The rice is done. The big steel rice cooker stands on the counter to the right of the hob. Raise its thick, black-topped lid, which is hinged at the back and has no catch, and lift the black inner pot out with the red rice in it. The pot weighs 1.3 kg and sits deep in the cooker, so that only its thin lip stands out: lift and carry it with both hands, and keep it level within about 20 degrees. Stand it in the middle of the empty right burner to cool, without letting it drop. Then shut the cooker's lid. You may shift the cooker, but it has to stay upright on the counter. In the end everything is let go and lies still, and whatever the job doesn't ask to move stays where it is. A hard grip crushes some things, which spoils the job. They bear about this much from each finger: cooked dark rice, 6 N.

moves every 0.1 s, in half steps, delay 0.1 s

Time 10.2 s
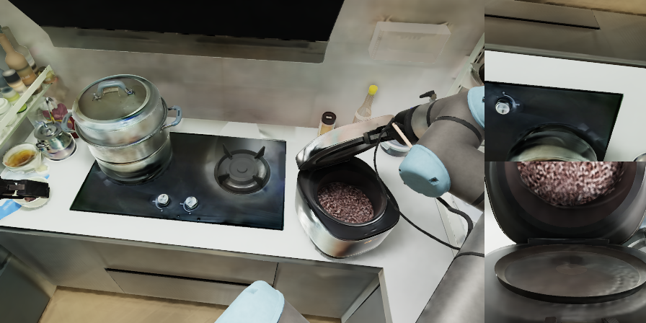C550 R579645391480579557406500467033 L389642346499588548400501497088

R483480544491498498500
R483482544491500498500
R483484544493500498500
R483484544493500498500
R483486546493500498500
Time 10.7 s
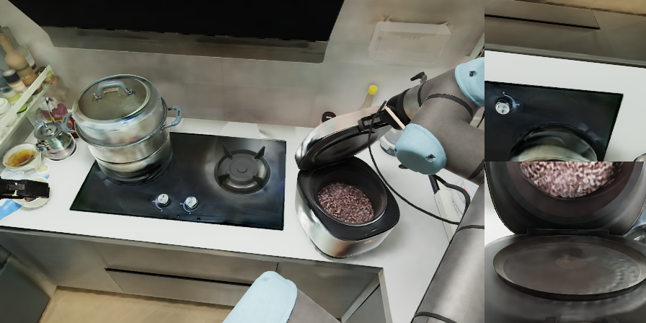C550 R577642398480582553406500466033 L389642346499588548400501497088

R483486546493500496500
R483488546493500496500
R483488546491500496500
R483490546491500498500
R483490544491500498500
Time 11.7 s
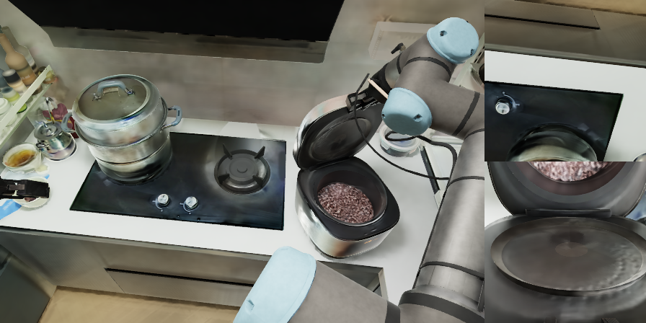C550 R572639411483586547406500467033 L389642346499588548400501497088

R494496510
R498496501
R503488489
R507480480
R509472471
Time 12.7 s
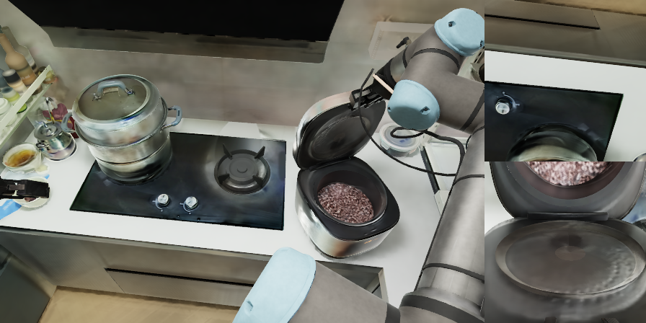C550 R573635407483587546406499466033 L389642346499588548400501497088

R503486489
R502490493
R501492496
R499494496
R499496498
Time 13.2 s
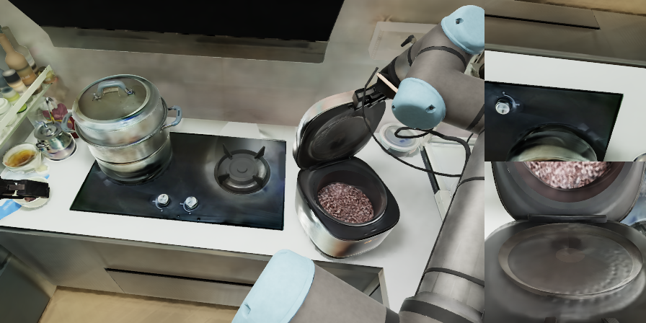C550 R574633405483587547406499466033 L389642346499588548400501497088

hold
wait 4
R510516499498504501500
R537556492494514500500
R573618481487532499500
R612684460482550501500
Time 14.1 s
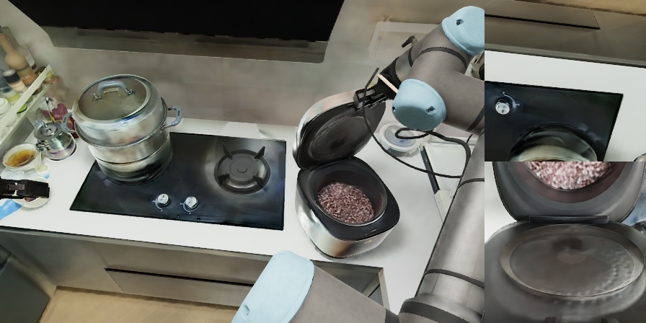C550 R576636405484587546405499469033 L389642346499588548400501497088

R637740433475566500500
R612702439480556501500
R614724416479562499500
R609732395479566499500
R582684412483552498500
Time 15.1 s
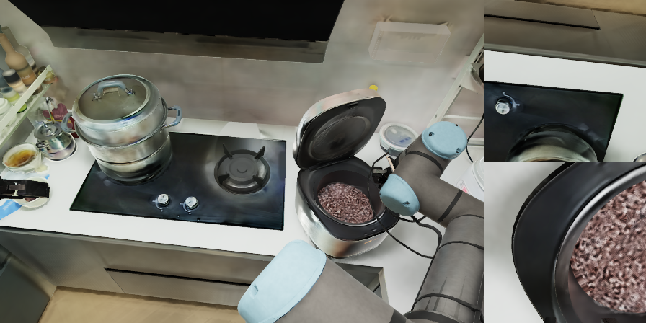C550 R604692383507595532403499523033 L389642346499588548400501497088

R508532475496512499500
R505516486498506501500
R502508493
R501504498
hold
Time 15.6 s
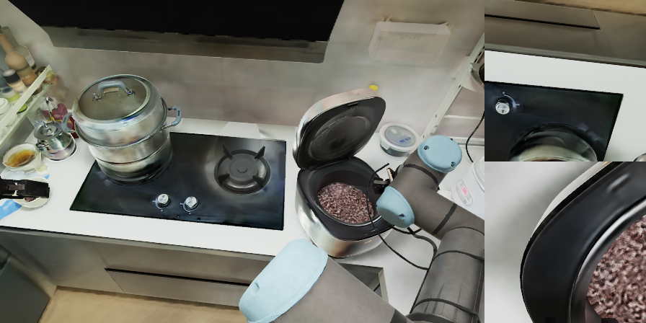C550 R605697379509595530405499530033 L389642346499588548400501497088

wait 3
L506498509
L525496531500502500500
L555492568500504500500
L596488611500508500500
L642490655500512500500
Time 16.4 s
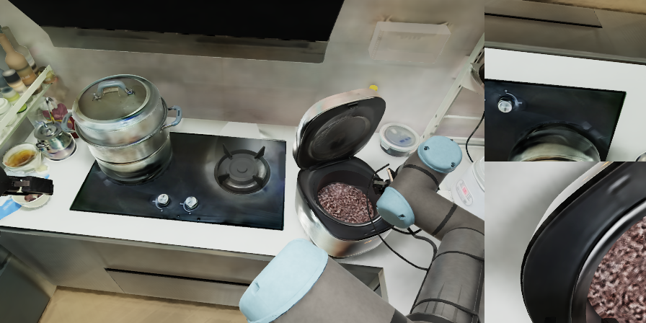C550 R606697379509595529405499530033 L391642349500588548400501498088

L696498688498514501500
L667500655500512500500
L712514670500514500500
L663514623500510500500
L720532643500514500500
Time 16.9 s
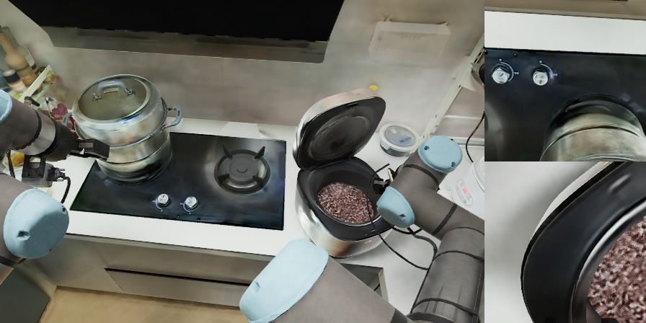C550 R606697379509595529405499530033 L416642373503588547400501505088

L673528606500510500500
L742550625500514500500
L692542592500510500500
L763568604501514502500
L708556575501510502500
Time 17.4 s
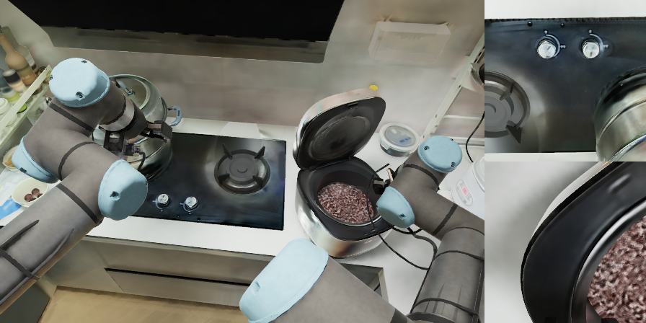C550 R606697379509595529405499530033 L446647391506588547401501511088

L777586578502514501500
L717570555502510499500
L784602549502514499500
L720582533502510499500
L779616522502514499500
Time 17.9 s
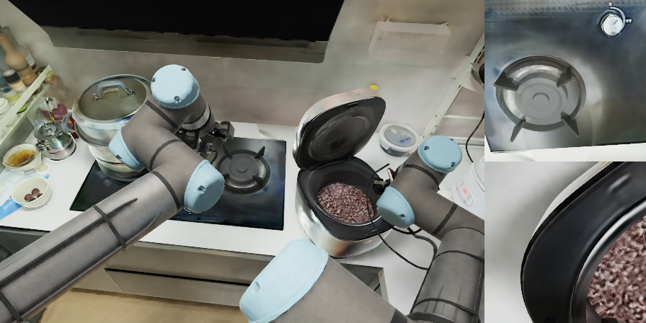C550 R606697379509595529405499530033 L486660402509588547402500518088

L714592512502510499500
L761622495502512499500
L700596491502510499500
L737622473502512499500
L678594476502508499500
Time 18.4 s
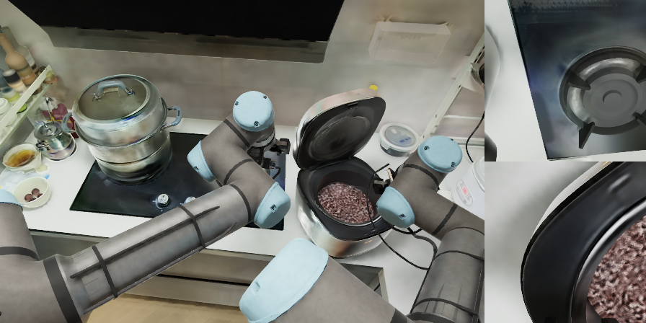C550 R606697379509595529405499530033 L518674403511588547403500523088

L703614461502510499500
L706622450502510499500
L698622444502510499500
L662604449502508499500
L610572463
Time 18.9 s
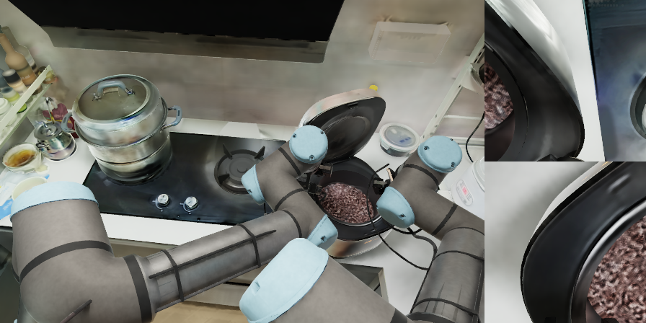C550 R606697379509595529405499530033 L550693396514587547404500529088

L566544476
L534524489
L517512495
L508504498
hold
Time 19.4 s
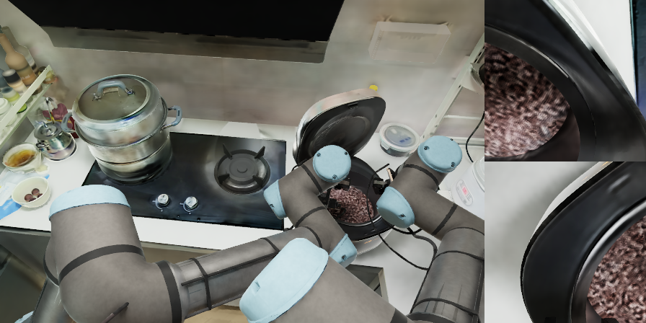C550 R606697379509595529405499530033 L559698393515587547405500530088

L496496501
L494496502
L494496502
L494496502
L494496502
L494496502
hold
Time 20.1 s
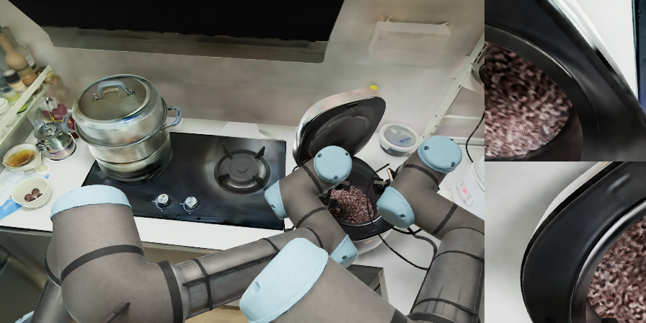C550 R606697379509595529405499530033 L559698393515587548405500530088

hold
hold
hold
hold
R499506502 L501506502500500500460
R497512505 L500508506500500500460
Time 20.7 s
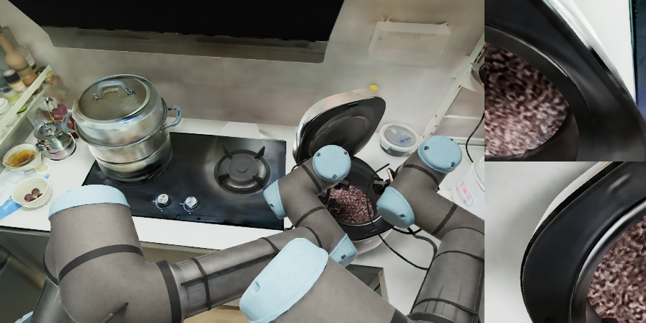C550 R606697379509595529405499530033 L558698393515587547405500530088

R494518510 L496512509500500500460
R492522510 L495514512
R494520510 L497516511500500500460
R496520507 L498518507500500500476
R499520504 L499520504500500500486
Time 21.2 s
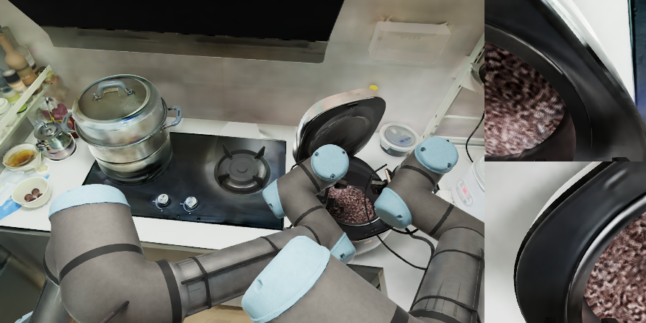C550 R605699380509595530405499530033 L558699394515587548405500530047

R499520502 L499522502500500500486
R500520500 L501522502
R500520500 L501522502
R500518500 L501520502
R500516500 L501518502
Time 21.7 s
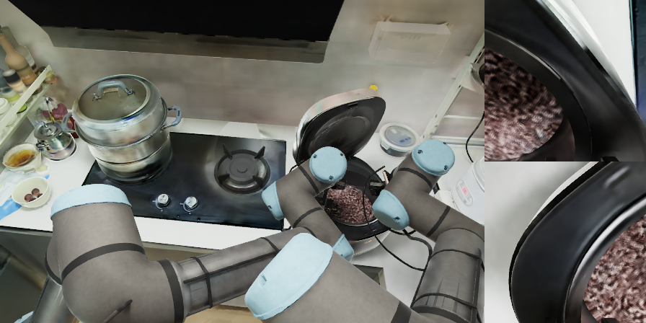C550 R605702380509595530405499530033 L558701395515587548405500530033

R500516500 L501518502
R500514500 L501516502
R500514500 L500516500
R500512500 L500514500
R500512500 L500514500
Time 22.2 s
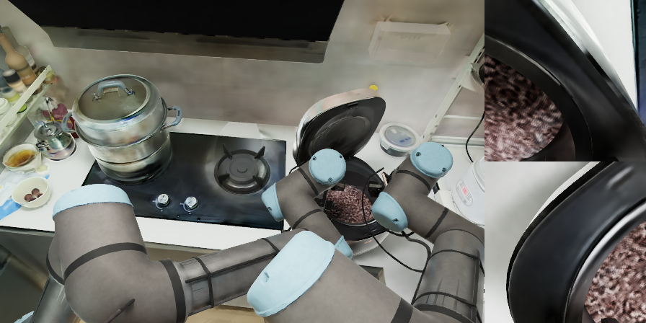C550 R605703380509595530405499530033 L558703395515587548405500530033

R500512500 L500514500
R500512500 L500514500
R500510500 L501514502
R500510500 L501514502
R500510500 L502514501
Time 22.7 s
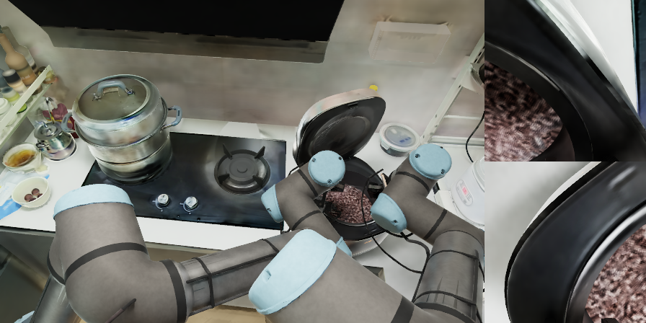C550 R605705380509595530405499530033 L558704395515587548405500530033

R499510498 L501512502
R499510498 L500512500
R499510498 L500512500
R500508500 L500510500
R500506500 L500510500
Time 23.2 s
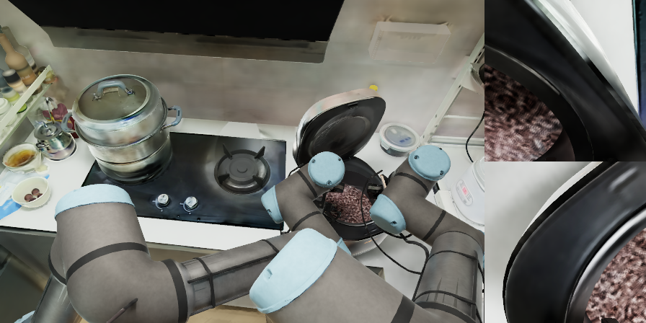C550 R605706380509595530405499530033 L558705395515587548405500530033

R500506500 L502508499
R500506500 L502508499
R499506498 L502506499
R499506498 L502504499
R499506498
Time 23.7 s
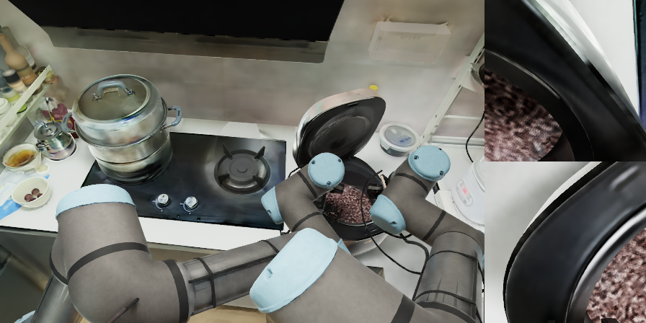C550 R605706380509595530405500530033 L558706395515587548405500530033

R499506498
R499506498
R499506498
R499506498
R499506498
R499506498
R499504498
R499502498
R499500498 L500500500
R499498498
R499496498
R499496498
R500496500
R500496500
R500496500
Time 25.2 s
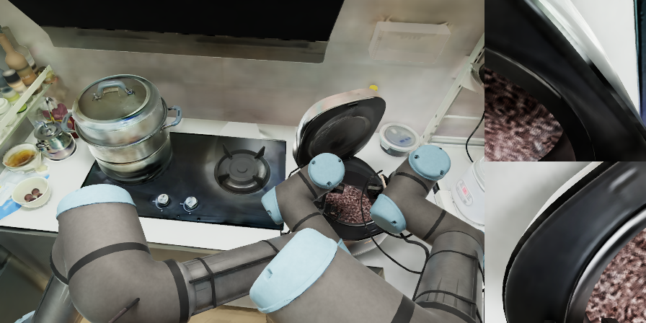C550 R605706380508595529405499530033 L558706395515587548405500530034

R500496500
hold
R500498500499500498466 L500500500500500500466
R500500500499500498466 L500500500500500500467
R500500500500500500466 L500500500500500500466
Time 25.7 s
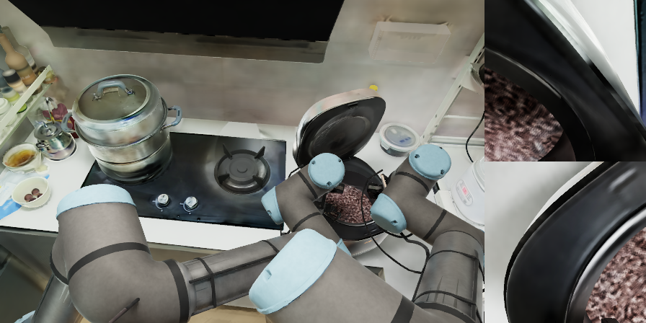C550 R605705380509595529405500530033 L558706395515587548405500530034

hold
R500500500500500500476 L500500500500500500481
R500500500500500500486 L500500500500500500486
R500500500500500500486 L500500500500500500486
R500500500500500500486 L500500500500500500486
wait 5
R500488500 L500488500
R500476500 L500476500
R499464498 L499464498
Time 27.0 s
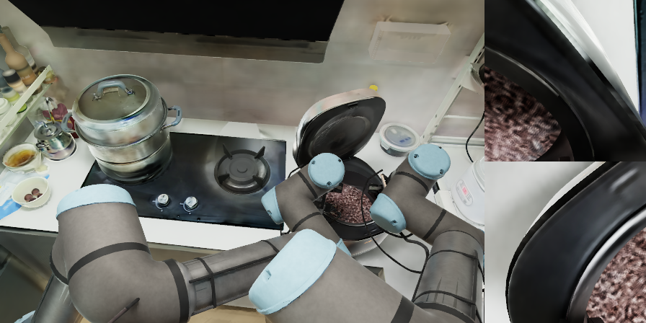C550 R605705380509595529405500530014 L558705395515586548405500530014

R501456498 L501452498
R501450498 L502442499
R501450498 L502436499
R501448498 L502436499
R501448498 L502436499
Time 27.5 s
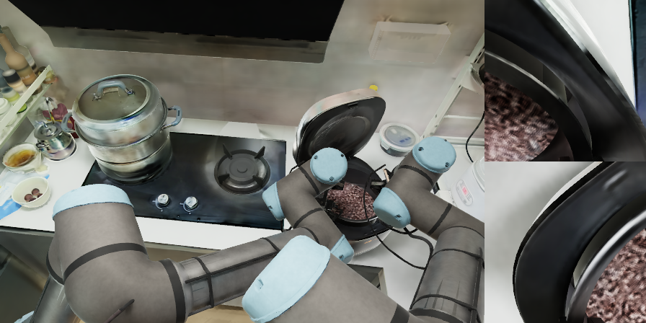C550 R605699380509595529405500530014 L558701395514587547405499530014

R502448499 L502436499
R502448499 L502434499
R502448499 L502434499
R501448498 L502434499
R501448498 L501434498
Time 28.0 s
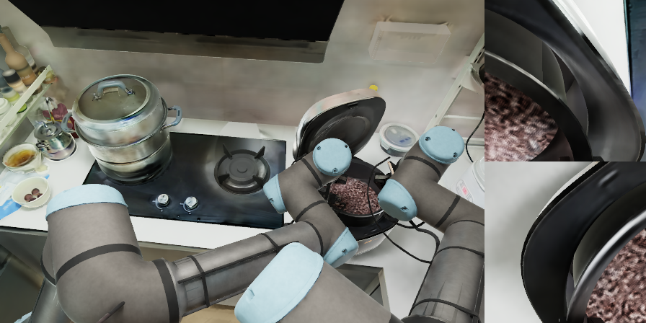C550 R605691380509595529405500530014 L558694395514587547405499530014

R501448498 L501434498
R501448498 L501434498
R501448498 L502434499
R501448498 L502434499
R501448498 L502434499
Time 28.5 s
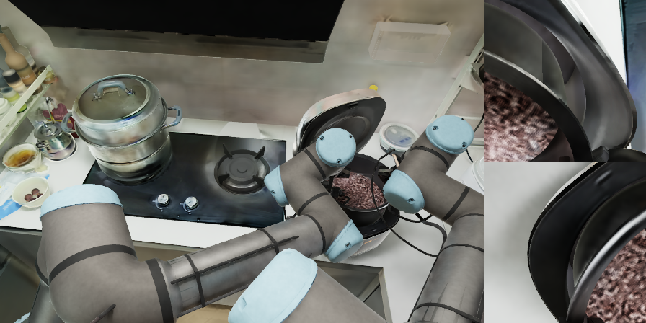C550 R605684379509595529405500530014 L558686394514587547405499530014

R501448498 L502434499
R501450498 L501434498
R501450498 L499434498
R499450498 L499434498
R499448498 L499434498
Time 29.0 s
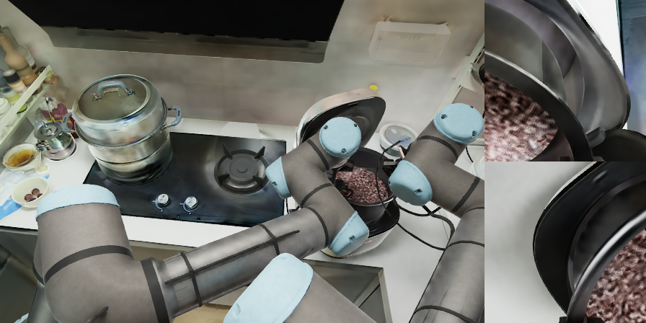C550 R605677379509595529405500530014 L558679394514587547405499530014

R499448498 L499434498
R493452496 L491438496
R483456492 L483442492
R477460490 L475446490
R472464489 L470450489
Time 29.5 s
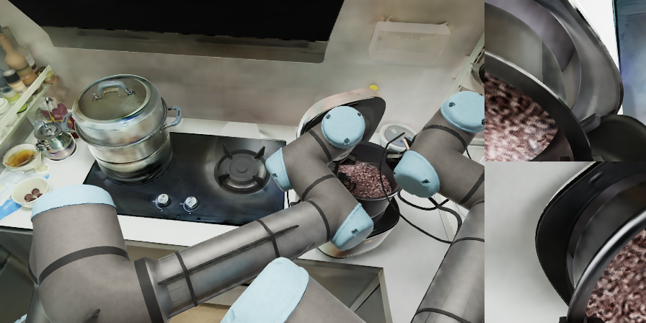C550 R605669378509595529405500530014 L558672393514587547405499530014

R465472486 L463458487
R461480485 L459466486
R457484485 L457470485
R456488483 L455474485
R454492483 L454478483
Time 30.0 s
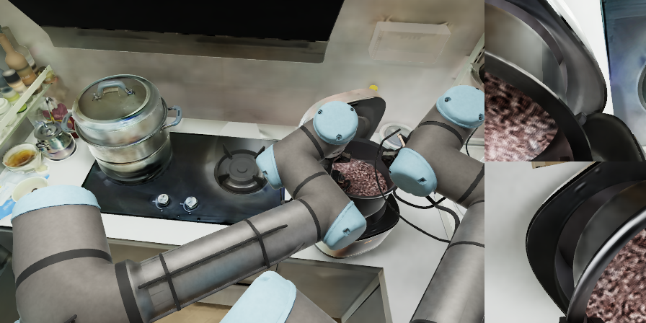C550 R599665376509595529405500530014 L552667391514587548405499530014

R454496483 L452482484
R452498482 L452484484
R452500482 L452486484
R452500482 L452486484
R452500482 L453488486
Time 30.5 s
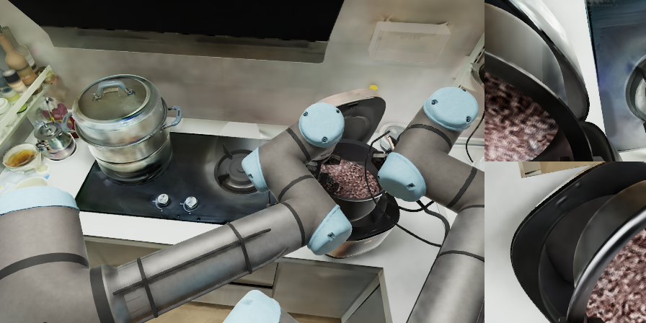C550 R593664374509595529405500530014 L546667389514587548405499530014

R452500482 L453488486
R454502481 L453488486
R454502481500502500490 L453488486501502498490
R454502481 L453488486
R451502480 L453488487
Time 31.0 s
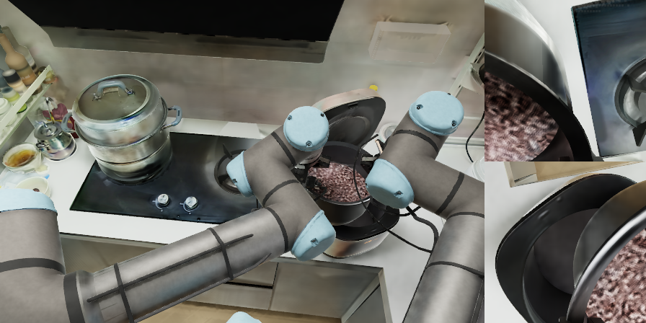C550 R586664371510595529405500531014 L539667386514587547405499530014

R454502481500504500490 L453488487501504498490
R454502481 L453488487
R454502481 L454488489
R454502481500504500490 L454488489501504498490
R454502481 L454488489
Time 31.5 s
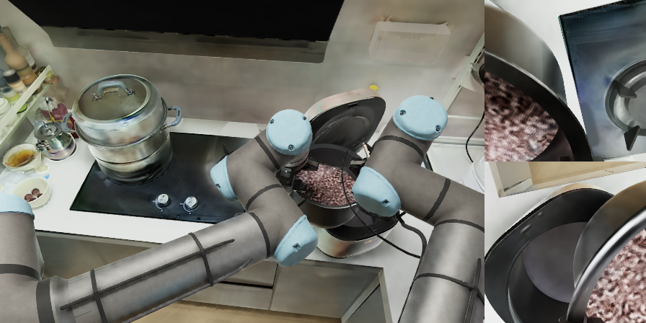C550 R579664369510595529405500532014 L532667384515587547405500531014

R454502481498504501490 L454488489501504498490
R452502482498504501490 L454488491501504498490
R452502482498506501490 L452488492502506499490
R452502484 L453488494
R453502486 L453488496502506499490
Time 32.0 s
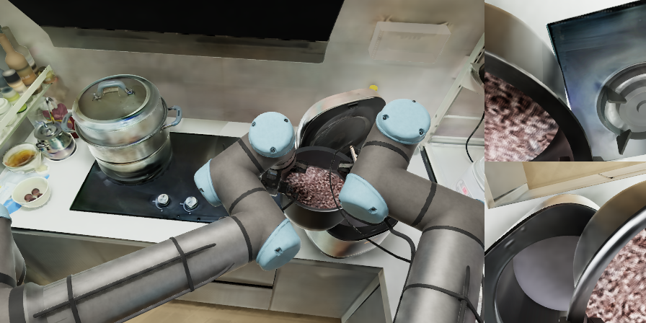C550 R572664366511595529406500534014 L525667383516587547406500534014

R451504486500506500490 L454490498
R451504488 L454490498499506498490
R451504488 L454490500
R452504490500506500490 L453490502499506498490
R450504492 L453492504501506498490
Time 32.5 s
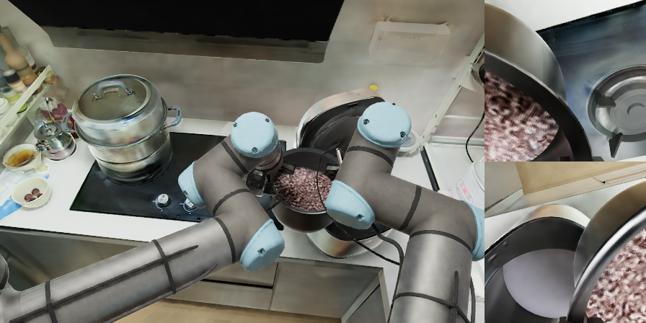C550 R565665364511595528407500537014 L519667382517587546407499536014

R451504494500506500490 L452492506501506498490
R451504494500506500490 L452492506501506498490
R450504499500506500490 L453492510501506498490
R451506501500506500490 L454492512501506498490
R451506503500508500490 L454494514501506498490
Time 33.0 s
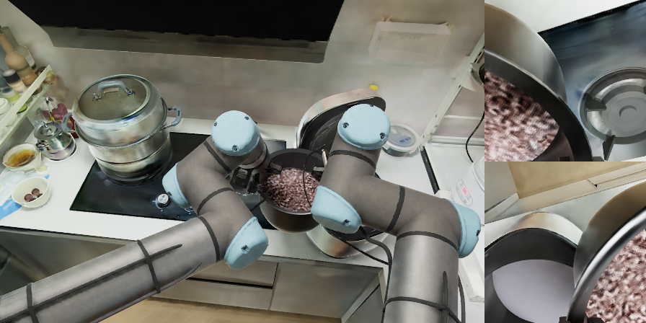C550 R557665363512595528408500539014 L512667383519587546408500539014

R451506503500508500490 L455494516501506498490
R452508506500508500490 L455494518502506499490
R453508508500506500490 L454496522502506499490
R454508512500506500490 L455496524502506499490
R454508514498506501490 L457496526501508498490
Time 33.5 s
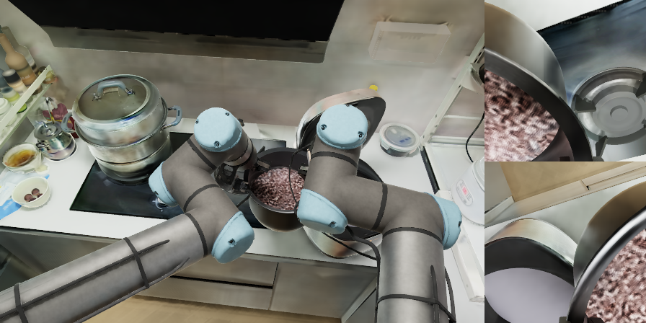C550 R550666364513595528410500543014 L506668385521587545409500542014

R455508516498506501490 L458496528501508498490
R458508519498508501490 L459496532501508498490
R458508521500508500490 L461496533501506498490
R461508523500508500490 L462496535502506499490
R463510524500508500490 L464498536502506499490
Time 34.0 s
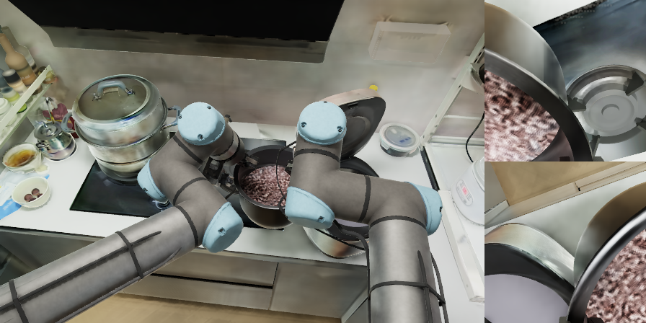C550 R543667367514595527411500546014 L500668389523587544411500546014

R463510526500508500490 L467500538502506499490
R464510528500508500490 L469500539502508499490
R466508530500506500490 L469500541502508499490
R469508531500506500490 L472498543501508498490
R469508533500506500490 L474498544501506498490
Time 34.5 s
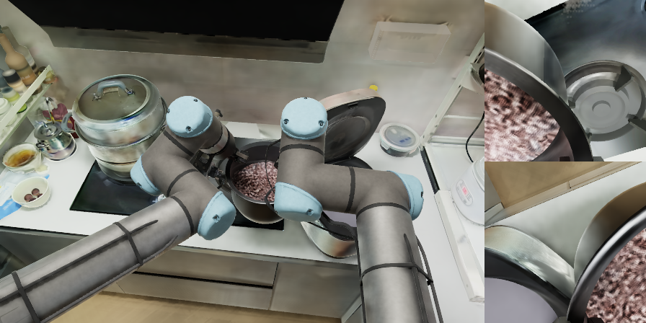C550 R537668370515595527413500549014 L495670395524587543413500549014

R471508532500506500490 L475498546501506498490
R472508534499508498490 L475498546502506499490
R474508534500508500490 L477498547502506499490
R474510536499508498490 L480498549502506499490
R476510535500508500490 L480500549502506499490
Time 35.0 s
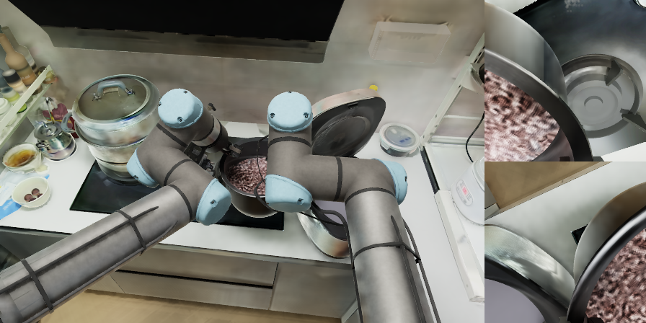C550 R533669375516595526415500552014 L491671401526587542415500552014

R477510537500506500490 L482500548502506499490
R479510537500506500490 L482500548502506499490
R479510539500506500490 L484498550501506498490
R479508539500506500490 L484498550501506498490
R481508538500506500490 L484498550501506498490
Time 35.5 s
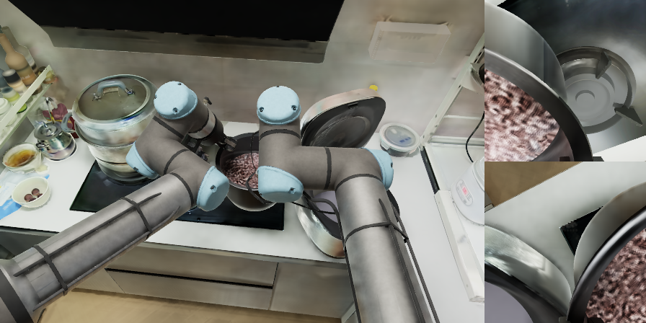C550 R529671381517595526417500556014 L488672408527587541417500555014

R481510538500506500490 L487498551502506499490
R481510538500506500490 L487498551502506499490
R482510540500506500490 L487498551502506499490
R482510540499506498490 L487498551502506499490
R484512540499506498490 L487500551502506499490
